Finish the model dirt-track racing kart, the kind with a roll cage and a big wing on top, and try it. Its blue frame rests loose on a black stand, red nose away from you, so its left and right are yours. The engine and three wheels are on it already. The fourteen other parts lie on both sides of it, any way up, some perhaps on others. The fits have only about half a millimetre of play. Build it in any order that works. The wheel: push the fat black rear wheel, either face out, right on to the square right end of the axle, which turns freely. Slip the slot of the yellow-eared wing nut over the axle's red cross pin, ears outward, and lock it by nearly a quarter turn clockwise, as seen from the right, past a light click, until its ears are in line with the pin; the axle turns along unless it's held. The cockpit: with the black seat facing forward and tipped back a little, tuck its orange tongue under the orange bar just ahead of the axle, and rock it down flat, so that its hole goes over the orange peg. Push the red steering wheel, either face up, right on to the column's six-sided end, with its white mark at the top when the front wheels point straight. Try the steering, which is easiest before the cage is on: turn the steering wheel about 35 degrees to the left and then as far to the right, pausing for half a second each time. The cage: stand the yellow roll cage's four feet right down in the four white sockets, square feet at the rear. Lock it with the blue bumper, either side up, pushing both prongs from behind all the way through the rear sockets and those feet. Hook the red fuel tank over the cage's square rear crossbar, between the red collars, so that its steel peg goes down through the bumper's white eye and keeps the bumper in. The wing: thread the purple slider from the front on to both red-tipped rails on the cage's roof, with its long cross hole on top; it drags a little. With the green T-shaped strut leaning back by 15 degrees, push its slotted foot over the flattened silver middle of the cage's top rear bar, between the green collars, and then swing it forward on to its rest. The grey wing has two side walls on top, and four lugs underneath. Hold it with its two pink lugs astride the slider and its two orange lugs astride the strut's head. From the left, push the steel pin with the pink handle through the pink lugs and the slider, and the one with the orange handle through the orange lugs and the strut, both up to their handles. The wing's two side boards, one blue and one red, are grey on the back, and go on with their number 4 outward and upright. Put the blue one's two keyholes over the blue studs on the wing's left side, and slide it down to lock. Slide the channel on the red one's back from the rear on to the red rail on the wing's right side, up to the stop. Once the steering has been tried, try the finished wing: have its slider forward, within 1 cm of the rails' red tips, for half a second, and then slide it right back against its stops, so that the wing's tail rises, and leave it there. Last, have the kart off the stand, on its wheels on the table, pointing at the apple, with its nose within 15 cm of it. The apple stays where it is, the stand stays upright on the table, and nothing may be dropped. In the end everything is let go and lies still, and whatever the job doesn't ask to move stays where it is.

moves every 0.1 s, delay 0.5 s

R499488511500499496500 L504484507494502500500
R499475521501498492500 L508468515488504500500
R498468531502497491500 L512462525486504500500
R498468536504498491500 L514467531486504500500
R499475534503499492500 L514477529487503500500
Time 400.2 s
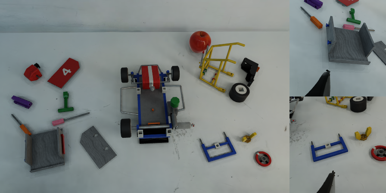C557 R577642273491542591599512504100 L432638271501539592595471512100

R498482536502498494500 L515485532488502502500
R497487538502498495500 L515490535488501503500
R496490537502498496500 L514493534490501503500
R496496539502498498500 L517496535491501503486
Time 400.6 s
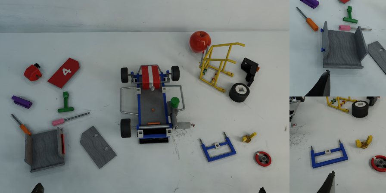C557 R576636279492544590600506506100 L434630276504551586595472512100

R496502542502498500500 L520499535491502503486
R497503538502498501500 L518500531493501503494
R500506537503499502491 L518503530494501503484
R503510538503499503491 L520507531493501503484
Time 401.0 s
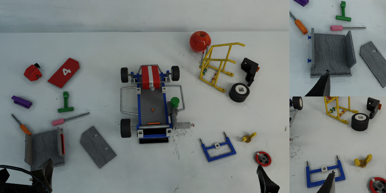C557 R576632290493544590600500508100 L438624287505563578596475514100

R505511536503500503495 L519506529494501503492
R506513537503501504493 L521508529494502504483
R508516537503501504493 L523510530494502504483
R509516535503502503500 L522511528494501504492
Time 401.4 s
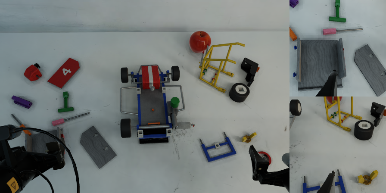C557 R575633302491544589600500509098 L444625298504571570597480514082

R509516535503501502493 L522512527495501504483
R509518536504501501493 L523514527494501504484
R510517534504501501500 L522513525495501504493
R507517533504501500495 L523515525495501504483
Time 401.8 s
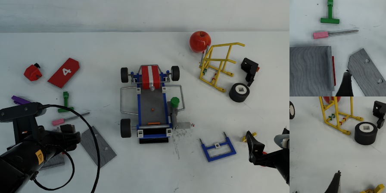C557 R576640313491544589600504509088 L450628308503576564598485515058

R506516534503500499495 L525517526494502504483
R505517535503500498500 L527519527494502504492
R503517535503499497500 L528520526493502504500
R501517533503499497500 L529520524492503504500
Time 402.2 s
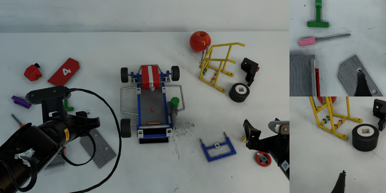C557 R579647324490543590599507507080 L458633318500581559598489514039

R499515530503499497500 L526519520492503503500
R498512525503499497500 L522516515493503503500
R498510520502499497500 L519513511494503502500
R498508516502499498500 L517510509494503501500
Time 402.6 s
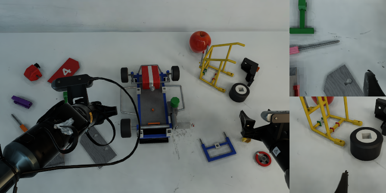C557 R580654335490541591599507508075 L465639327497584554599494514022

R498506513 L515508507495503500500
R498505510502499498500 L513506504495503500500
R498503509 L511505503496503501500
R498503508 L510504503496502501500
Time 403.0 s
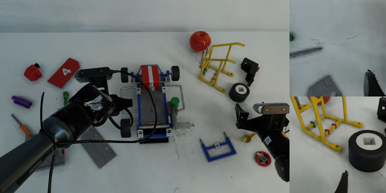C557 R580659344491540591600504508075 L473645334496588547599499512022

R498503508 L510504502497502500500
R498503508501499499500 L510504502497502500500
R499502508 L510504502497502500500
R499501506 L508503501498502500500
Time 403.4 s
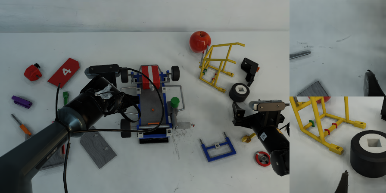C557 R579662347490540591600503509075 L477648337497591542600499509022

R499501503 L505502499
R499501502 L504501498
R499501502 L504500499
R499501502 L504500499
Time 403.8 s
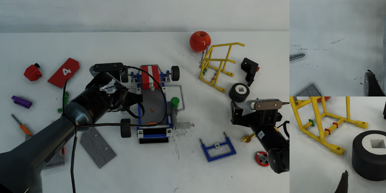C557 R579663349490539591599502510075 L479649339497592540600500508022

L504500498
L503500498
hold
hold
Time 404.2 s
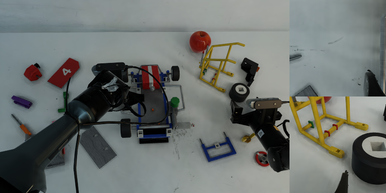C557 R579663350490539592599502510075 L480650339497592539600500508022

hold
hold
R499503509501498499500
R498505516501496499500
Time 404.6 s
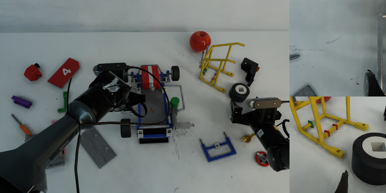C557 R579663350490539592599501510075 L481650339497592538600500507022

R498505517501495499500
R497506515501496500500
R500506512
R501506510
R502505508
R501505506
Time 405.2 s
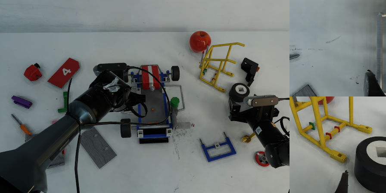C557 R578664354488537592599500513075 L481650339497592538600500507022

R500505506
R500505506
R500505507
R500503504
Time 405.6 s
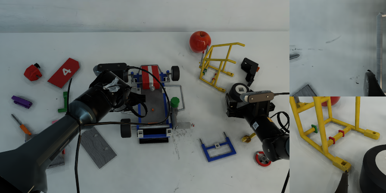C557 R577666358485536592599499516075 L481650339497592538600500507022

R500502501
hold
R500502499
hold
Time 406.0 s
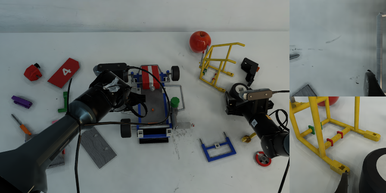C557 R577667361486536592599499516075 L481650339497592538600500507022

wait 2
R501501500499499500460
R501501500499499500460
R499500500500499500460
R500500500500500500460
